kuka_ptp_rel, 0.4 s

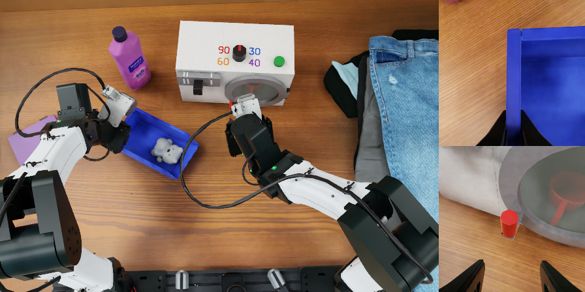R joints 39 99 43 16 18 14, 371 -27 86, 78 20 -59, 26 -96 2, 41. L joints 9 100 53 -21 19 37, 370 258 43, 41 -26 -88, -52 -85 1, 8. Camera 28 28 894, 33 -1 -95, -2 -100 0

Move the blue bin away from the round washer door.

R: PTP_REL {A1 0.07, A2 0.73, A3 0.65, A4 -0.15, A5 0.04, A6 0.07}
R: GRIP(39.5)
L: PTP_REL {A1 0.00, A2 0.05, A3 0.00, A4 0.06, A5 0.03, A6 0.00}
L: GRIP(0.0)
